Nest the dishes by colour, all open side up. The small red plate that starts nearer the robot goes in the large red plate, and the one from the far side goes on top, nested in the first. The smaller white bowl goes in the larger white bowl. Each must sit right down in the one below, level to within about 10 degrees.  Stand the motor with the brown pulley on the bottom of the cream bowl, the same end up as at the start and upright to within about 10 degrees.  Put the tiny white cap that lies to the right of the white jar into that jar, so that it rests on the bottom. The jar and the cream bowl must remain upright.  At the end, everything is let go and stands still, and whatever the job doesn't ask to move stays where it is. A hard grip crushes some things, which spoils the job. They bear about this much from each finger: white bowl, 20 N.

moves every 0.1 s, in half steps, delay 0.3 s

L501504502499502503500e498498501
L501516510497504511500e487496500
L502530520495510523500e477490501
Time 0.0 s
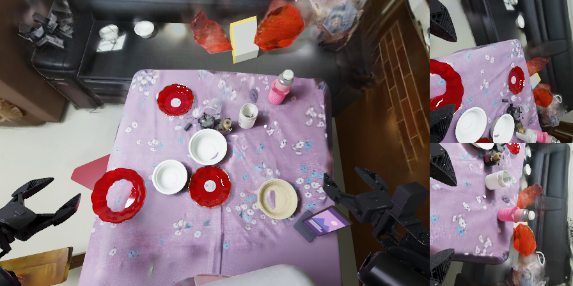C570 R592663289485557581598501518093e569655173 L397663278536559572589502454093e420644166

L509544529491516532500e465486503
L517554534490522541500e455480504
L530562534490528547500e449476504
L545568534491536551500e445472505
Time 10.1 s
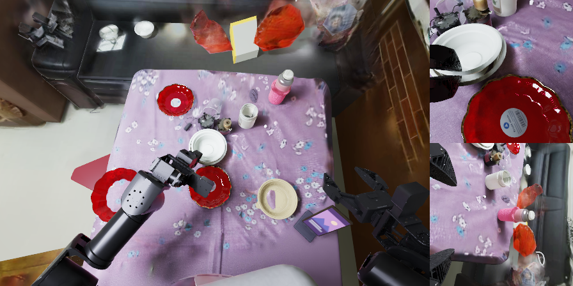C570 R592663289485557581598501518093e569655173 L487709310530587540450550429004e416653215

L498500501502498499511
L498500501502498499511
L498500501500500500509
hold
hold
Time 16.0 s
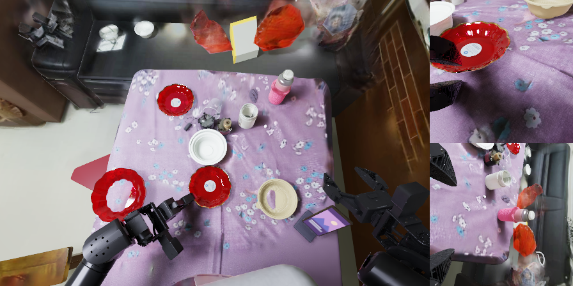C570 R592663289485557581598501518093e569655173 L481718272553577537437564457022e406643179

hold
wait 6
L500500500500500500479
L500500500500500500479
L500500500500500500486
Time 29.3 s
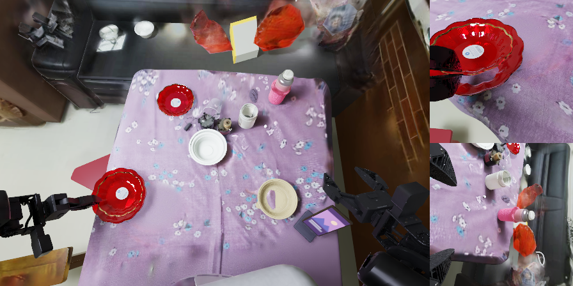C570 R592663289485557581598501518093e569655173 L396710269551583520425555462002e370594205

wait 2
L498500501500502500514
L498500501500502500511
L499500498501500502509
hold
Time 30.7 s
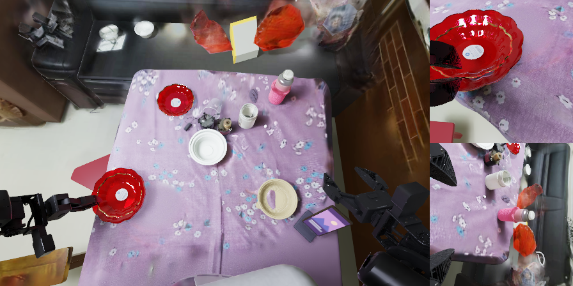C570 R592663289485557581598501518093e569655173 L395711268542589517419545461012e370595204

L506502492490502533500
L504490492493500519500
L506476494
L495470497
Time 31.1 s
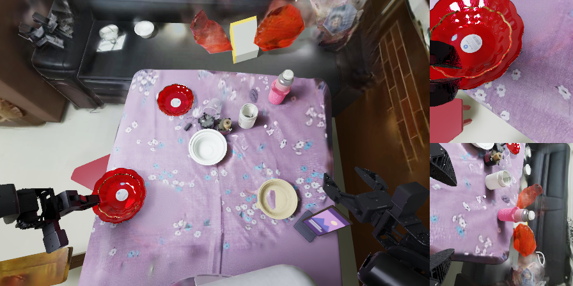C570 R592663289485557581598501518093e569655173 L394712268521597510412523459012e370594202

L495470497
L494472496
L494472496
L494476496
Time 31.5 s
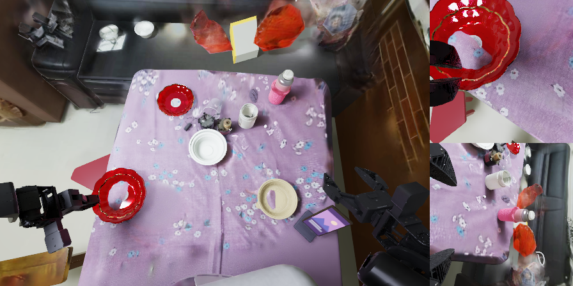C570 R592663289485557581598501518093e569655173 L394707267517598508411518459012e370594200

L497486497
L499496496
L501500496
L501500496
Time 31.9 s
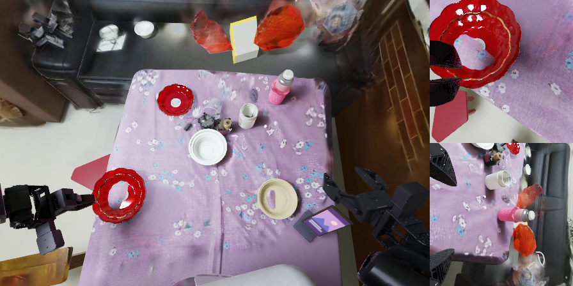C570 R592663289485557581598501518093e569655173 L393702267517598508411518459012e370594197

L501500496
L499502496
L499502496
hold
hold
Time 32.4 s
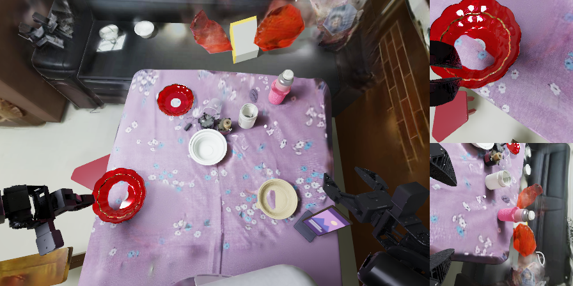C570 R592663289485557581598501518093e569655173 L393702267517598508411518459012e370594197

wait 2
L500498506e499496509
L501496529501496497500e496490527
L505492568505492496500e494484552
L510490602508488493500e495480577
L523492631511484490500e500478599
L536496657515482489500e510484615
L556500673517480486500e522494627
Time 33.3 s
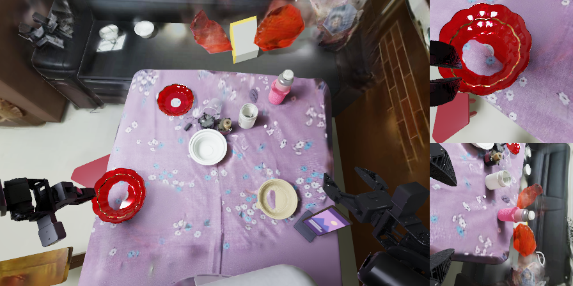C570 R592663289485557581598501518093e569655173 L394701275519598510413522455012e370592204

L578506683518480484500e536508631
L598514685519480481500e551522631
L613522674520478479500e563534623
L622528656519478479500e570544608
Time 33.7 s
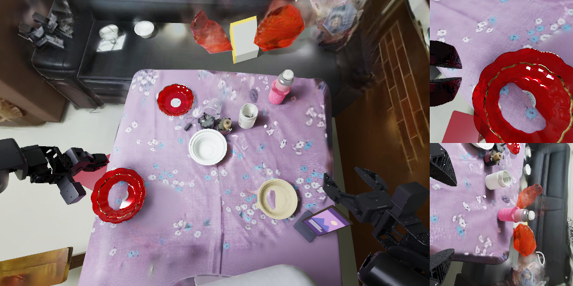C570 R592663289485557581598501518093e569655173 L403700307526593525424536446012e373590226

L621534629515478481500e574550592
L617534607513480481500e575552575
L599532577510484484500e567548556
L576526553506486487500e552538538
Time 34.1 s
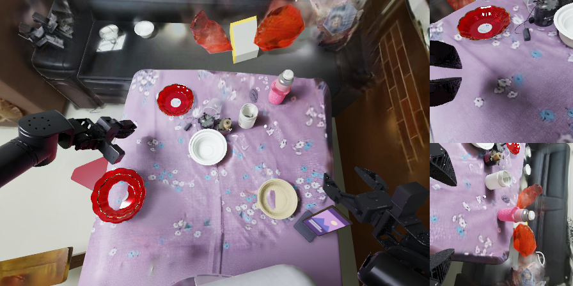C570 R592663289485557581598501518093e569655173 L425704341534584543441554440012e384597248

L548516531504492492500e532524521
L521506512e516510510
L504500507
L501498504
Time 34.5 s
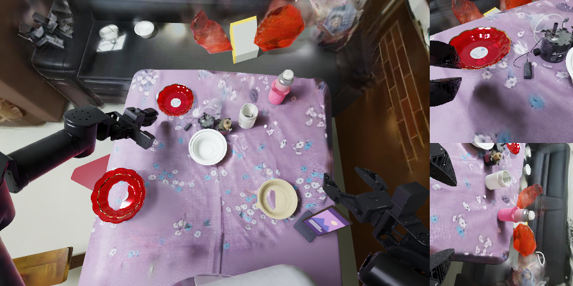C570 R592663289485557581598501518093e569655173 L443710356537577552455564438012e396605259

L503498503
L505498503
L505498503
L503498503
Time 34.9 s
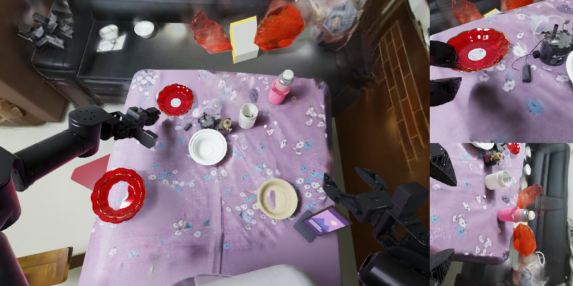C570 R592663289485557581598501518093e569655173 L443710357537577552455564438012e397606259

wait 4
L504508505500500500510
L505514509500500500510
L507518508500500500508
L504518507
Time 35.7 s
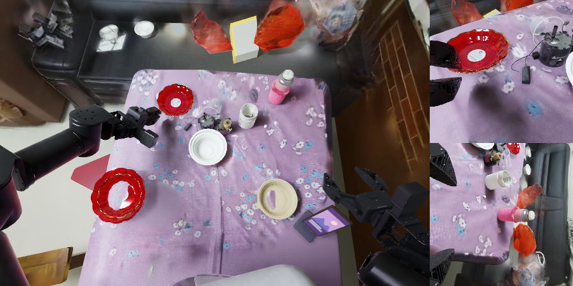C570 R592663289485557581598501518093e569655173 L444710357537576553455564438013e398606260

L506516506
L506514506
L504510505
L504508505
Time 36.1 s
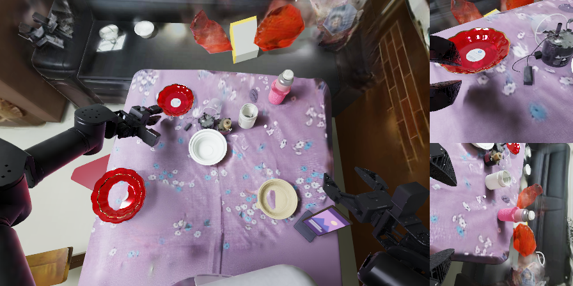C570 R592663289485557581598501518093e569655173 L445713359537576553455565438022e401608262

L504508505
L506508504
L505508503
L505508503
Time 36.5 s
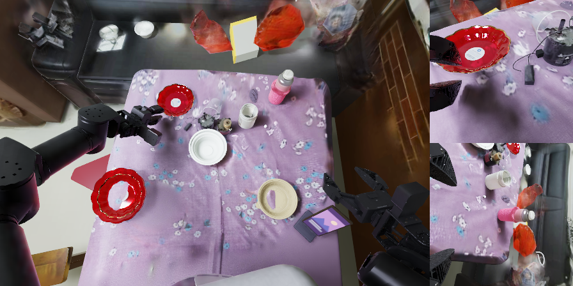C570 R592663289485557581598501518093e569655173 L445715361537576553455565438022e403610263

L505508503
L506506504
L504506505
L505506503
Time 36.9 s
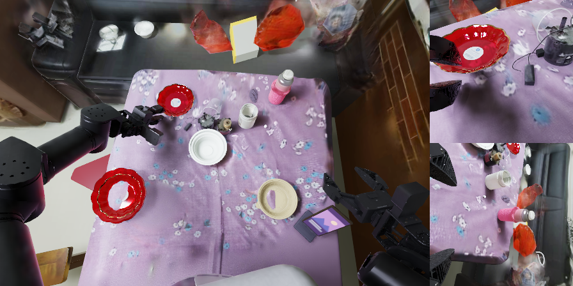C570 R592663289485557581598501518093e569655173 L446716361537576553455565438022e405611264

L503508503
L505508503
L505506503
L505506503
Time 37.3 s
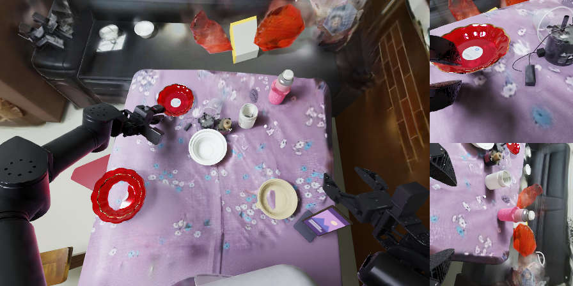C570 R592663289485557581598501518093e569655173 L447717362537576553455565438022e407612264

L503506503
L503504501
hold
hold
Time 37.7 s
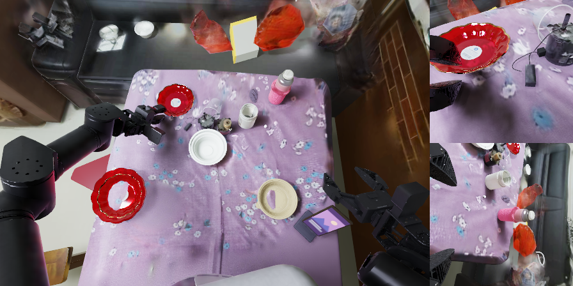C570 R592663289485557581598501518093e569655173 L447718363537576553455565438022e409613265

hold
L502502499499500498478
L502502499499500498478
L500500500500500500486
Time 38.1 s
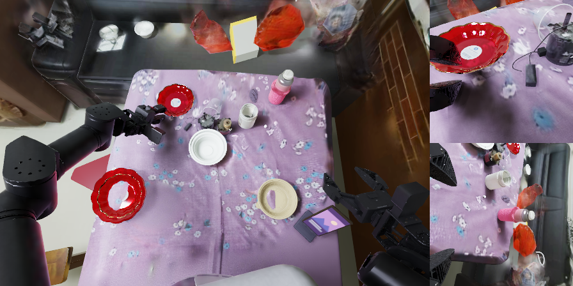C570 R592663289485557581598501518093e569655173 L447719363537576553455565438022e410614265

L499502496
L497504497
L497504497
L497502499
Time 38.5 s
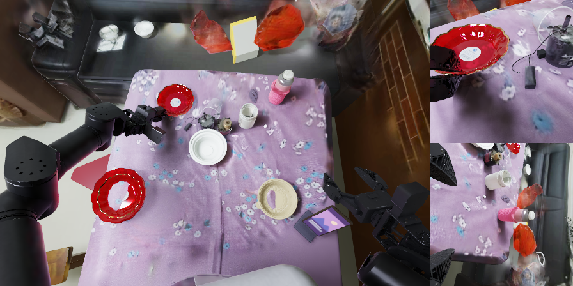C570 R592663289485557581598501518093e569655173 L448718364538576553456565438002e410614265

hold
hold
hold
hold
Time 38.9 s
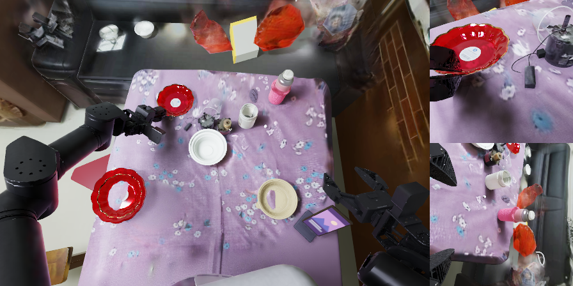C570 R592663289485557581598501518093e569655173 L448718364538576553456565438002e409613265

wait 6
L497488499e489490499
L498454501e465466495
L499420504e448448489
L506414511e455452489
L508448512e477476495
L507478510
L505486509
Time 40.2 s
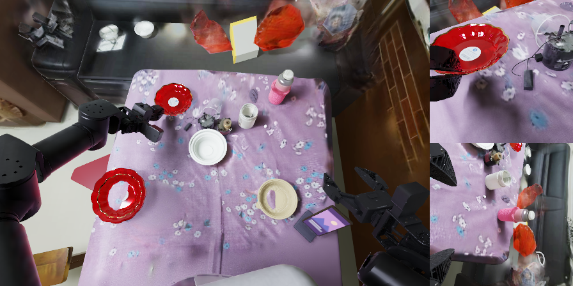C570 R592663289485557581598501518093e569655173 L447711362536578551454563437002e404608264

L505488509
L505488509
L506488511
L503490510
L502492506
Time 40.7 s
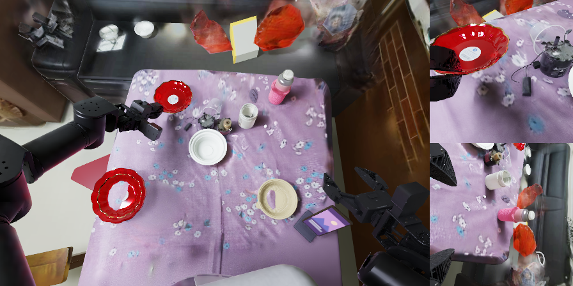C570 R592663289485557581598501518093e569655173 L447708362537577552455564438002e401606263

L505494503
L504496501
hold
hold
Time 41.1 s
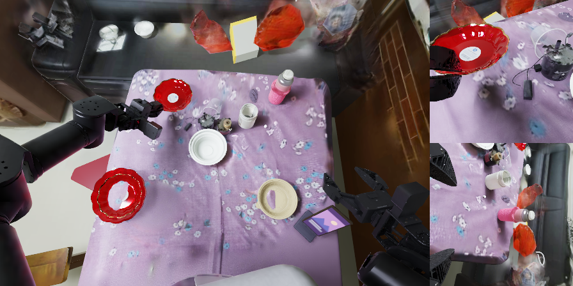C570 R592663289485557581598501518093e569655173 L447707363537577552455564438002e401606263

hold
L491498497e495498497
L472494486503506503499e479492486
L443490466506512504499e457486470
L416488441506516506499e436478451
L395486416505520509499e423470432
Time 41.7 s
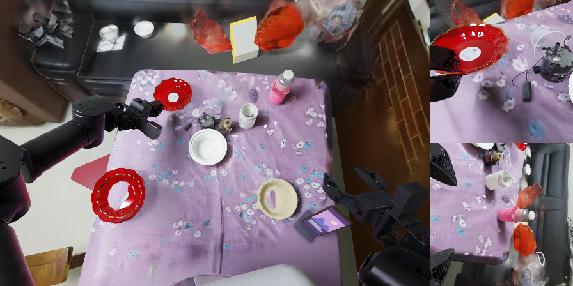C570 R592663289485557581598501518093e569655173 L447706363538576553455565439002e400605262

L390484386503524510499e418466415
L386484362501526508499e419462400
L389486338498526507499e425460385
L395490319496526506499e435460376
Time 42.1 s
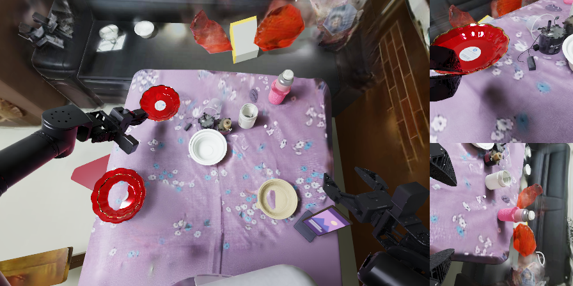C570 R592663289485557581598501518093e569655173 L431702350542575551443565450002e388600251

L410492304491524505499e447462370
L423492302489520504499e462464369
L439490312489518504499e477466375
L455494328488514502499e488476386
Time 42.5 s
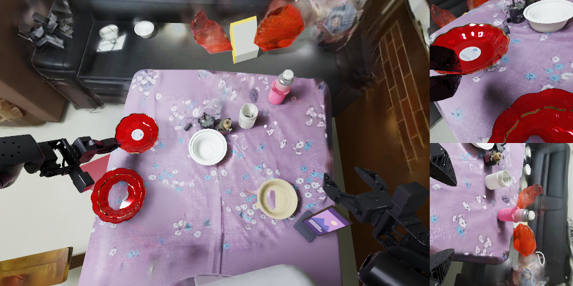C570 R592663289485557581598501518093e569655173 L410699316547578541431561462002e374593229

L470494354490510501499e496482404
L481496390492506501499e503486430
L491498434494504500499e502492460
L497500472e501498485
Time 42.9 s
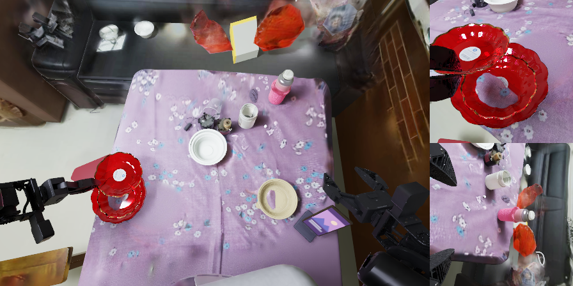C570 R592663289485557581598501518093e569655173 L398698280549582528425557466002e369587206

L501500491
L503502495
L501502496
L501504496
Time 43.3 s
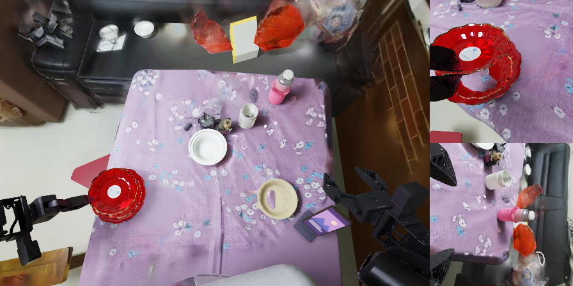C570 R592663289485557581598501518093e569655173 L396697269550583525424556467002e369585198

L501504496
L499502496
hold
hold
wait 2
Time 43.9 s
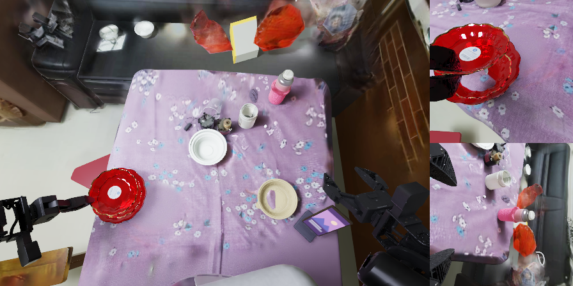C570 R592663289485557581598501518093e569655173 L396697268550583524424555466002e369586198

L503528501e499506517
L502576499e498518547
L502590487e498522553
L501554479e499512530
L500518487
L500502500
hold
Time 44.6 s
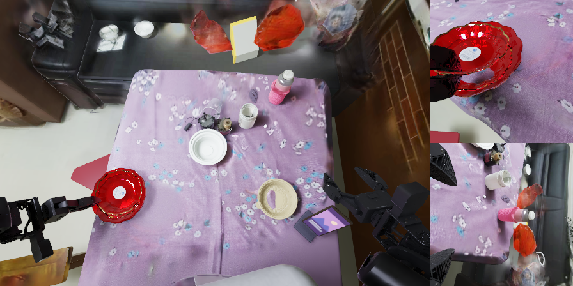C570 R592663289485557581598501518093e569655173 L396709268550583525424556467002e369588204

hold
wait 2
L500500500500500500514
L500500500500500500511
L500500500500500500509
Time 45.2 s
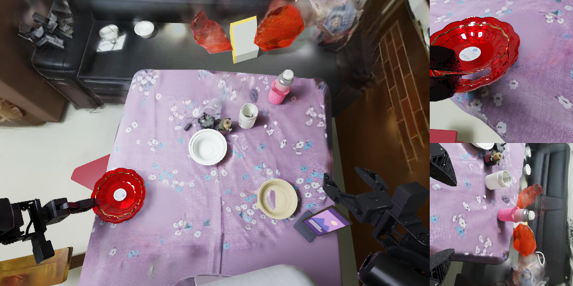C570 R592663289485557581598501518093e569655173 L396710268550583524424555466002e369588205

hold
hold
hold
hold
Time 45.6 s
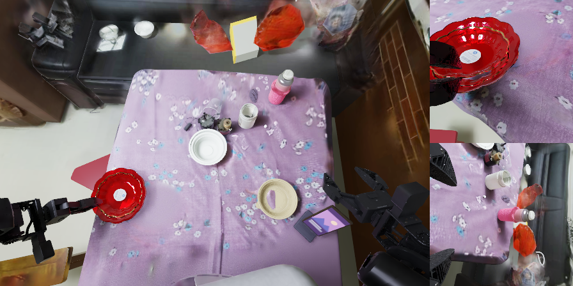C570 R592663289485557581598501518093e569655173 L396710268550583524424555466012e369588205

L499502498494500513500
L497502499488500523500
L503496501487500525500
L499496503488500527500
L501496502488500527500
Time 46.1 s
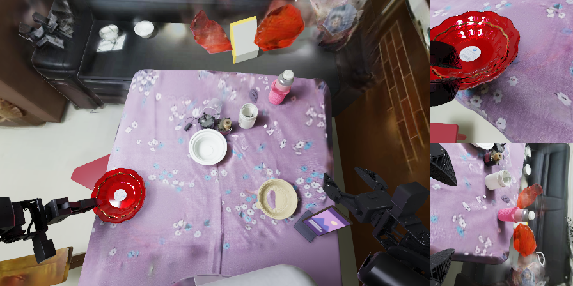C570 R592663289485557581598501518093e569655173 L395711267544587521420549464012e369588205

L501498504488500527500
L501486504492502520500
L503474503495502510500
L496468501496500508500
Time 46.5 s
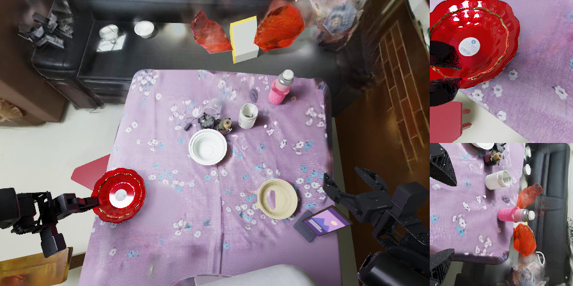C570 R592663289485557581598501518093e569655173 L394711266525596511413528460012e369587205

L494476500498500507500
L496476501
L496474499
L494470500
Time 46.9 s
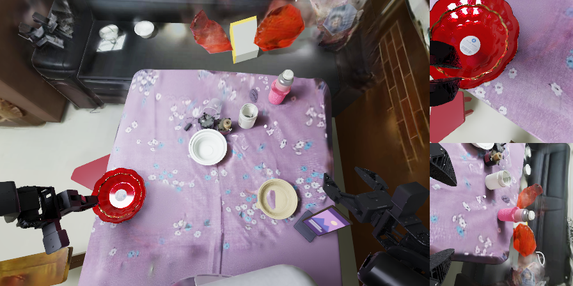C570 R592663289485557581598501518093e569655173 L394706266516598507410518459012e369587204

L492468501
L491468499
L492468501
L494474500
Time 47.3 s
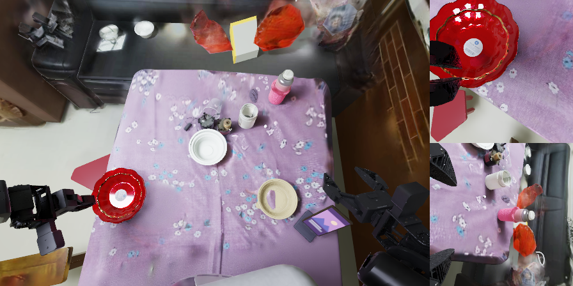C570 R592663289485557581598501518093e569655173 L394702266516598506410517459012e369586201

L496484501
L498494501
hold
hold
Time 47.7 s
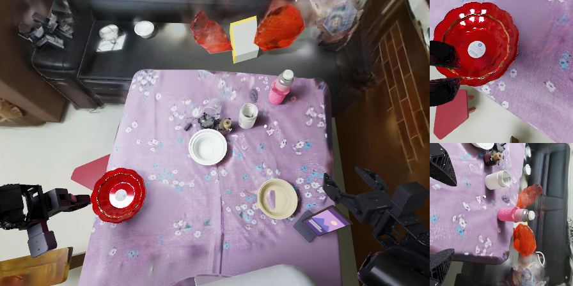C570 R592663289485557581598501518093e569655173 L393697266516598507410517459012e369585199

hold
R494502508e501502504
R479510528502496506500e506504517
R455518555502490512500e509508535
R433526580502486514500e516510556
R407530602501484516500e519510572
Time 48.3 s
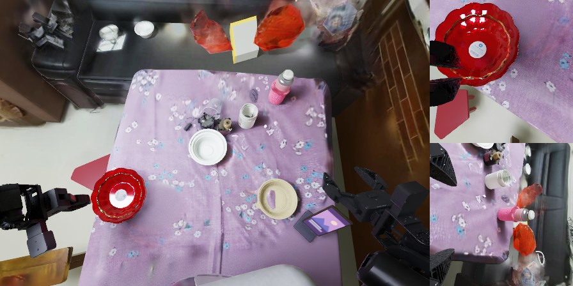C570 R591663291484556581598501518093e570655174 L392696266516598507410517459012e369585198

R387536612499480517500e521508586
R369538614497478516500e524502595
R359542611494476513500e527496603
R355546599488476508500e527486611
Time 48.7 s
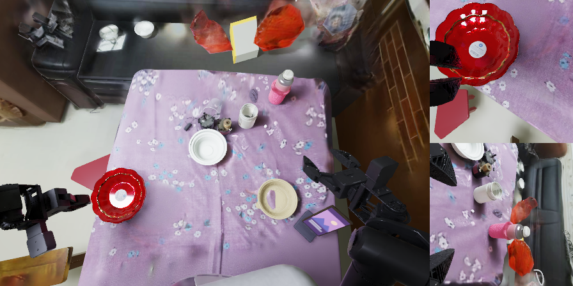C570 R577669307471553580596511527093e573656185 L392696266516599507410517459012e369585198

R366556585484480501500e528478613
R386564568482484495500e529468610
R414574553477488488500e530460606
R450580541475494481500e528452600
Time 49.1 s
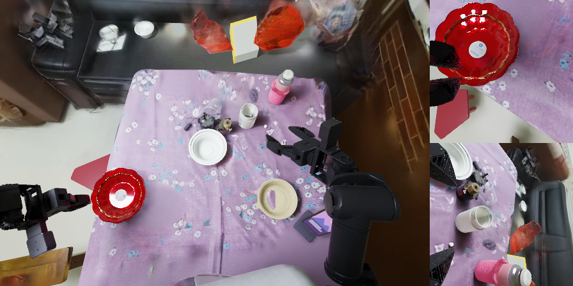C570 R549679328456555571589521539093e578655205 L392696266516599507410517459012e369585198

R488580533476498476500e526446594
R525578526476504472500e526444582
R559570519478510469500e525444570
R576556515480512471500e521446558
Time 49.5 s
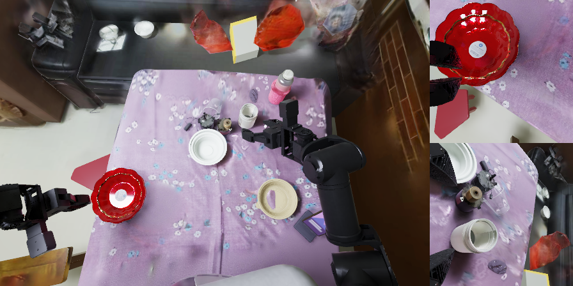C570 R534694338457570558589521541093e584647225 L392696266516599507410517459012e369585198

R588542513485514473500e519452546
R583528511488514476500e515460535
R570520507490510482500e511468526
R544510505494506489500e507480517
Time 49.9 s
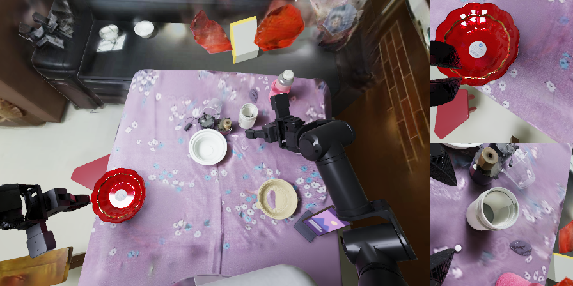C570 R545707341476584548594509532093e588637239 L392696266516599507410517459012e369585198

R521504501498502494500e504492505
R504500501
hold
hold
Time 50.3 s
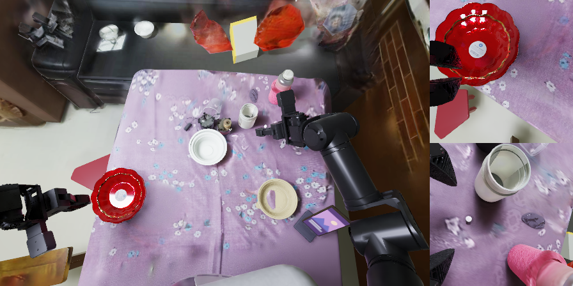C570 R557711342488589544597500526093e590631243 L392696266516599507410517459012e369585198

hold
R496516508500500500460
R495530516500500500460
R496534514500500500460
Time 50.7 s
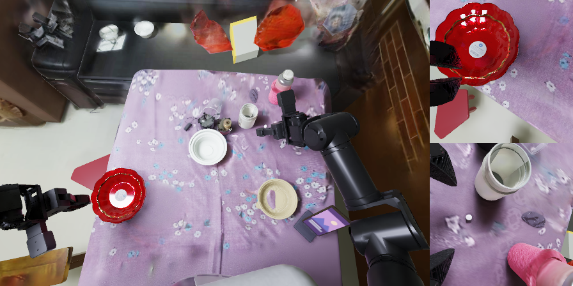C570 R557711343489589544597500526093e590631244 L392696266516599507410517459012e369585198

R500518506500500500460
R500514506500500500472
R497516509500500500481
R496518508500500500492
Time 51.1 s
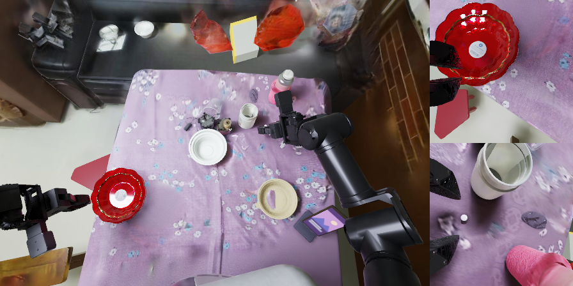C570 R556716345488589544597500526052e587631245 L392696266516599507410517459012e369585198

R498514507
R500512506
R499510504
R499510504
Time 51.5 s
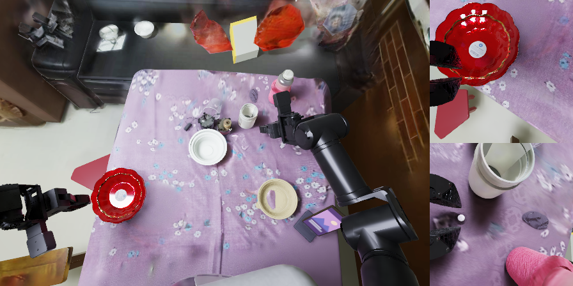C570 R556719346488589544597500526029e585631247 L392696266516599507410517459012e369585198

R499510504
R499508504
R499504503
hold
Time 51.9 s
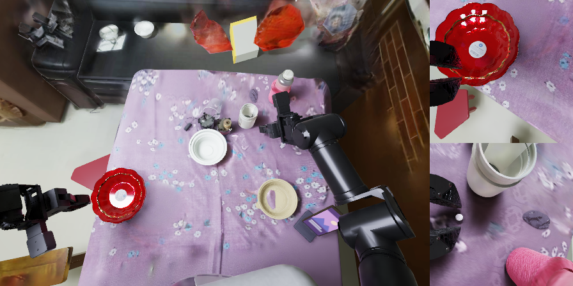C570 R556721347488589544597500526029e584630248 L392696266516599507410517459012e369585198

hold
hold
hold
R500500500500500500471
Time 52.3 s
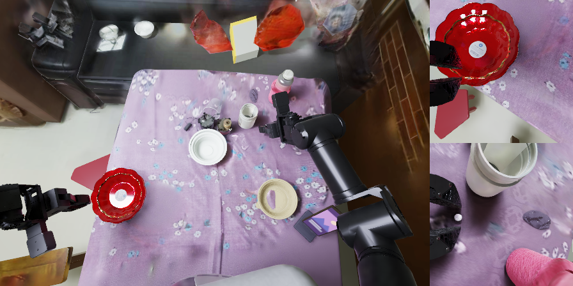C570 R556721348488589544597500526029e583630248 L392696266516599507410517459012e369585198

R500500500500500500471
R500500500500500500480
R500500500500500500490
R500500500500500500490
R500500500500500500490
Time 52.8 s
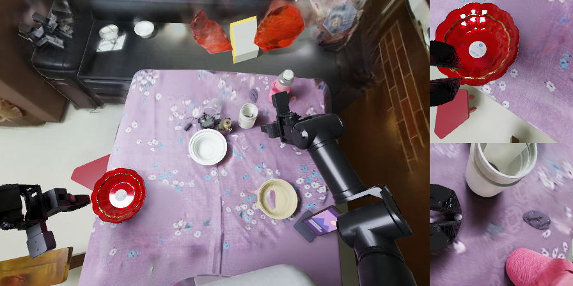C570 R556721348488589544597500526011e584630248 L392696266516599507410517459012e369585198

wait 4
R500454500
R500408500
R500378513
R499378511
R482394514
R463404522500502500490
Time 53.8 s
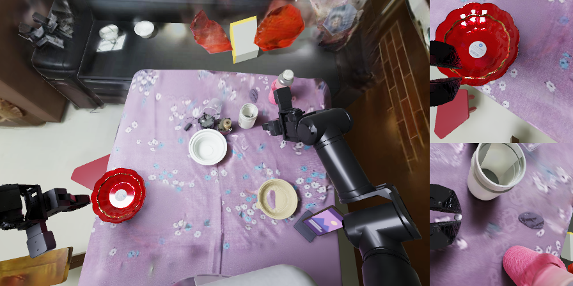C570 R556711347489589543597500526011e586629248 L392696266516599507410517459012e369585198

R441444525
R440476528e465470534
R452502515497500499490e475472527
R480504509
